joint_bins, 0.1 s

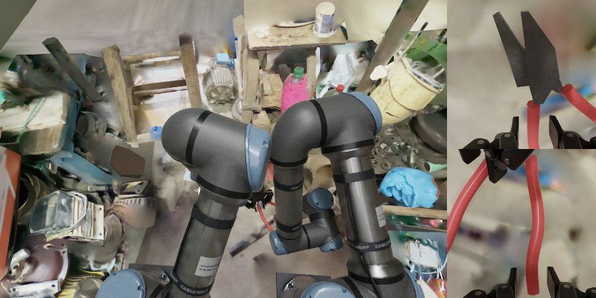R joints -75 -154 -147 37 96 -42, 319 -250 20, 6 13 -99, 84 -54 -2, 35. L joints -111 -143 -118 -21 73 -36, 346 -121 22, -29 -20 -94, 31 -94 10, 35. Camera 42 -27 1102, 48 7 -87, 6 -100 -4

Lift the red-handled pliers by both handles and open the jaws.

128 128 128 128 128 128 102 128 128 128 128 128 128 102
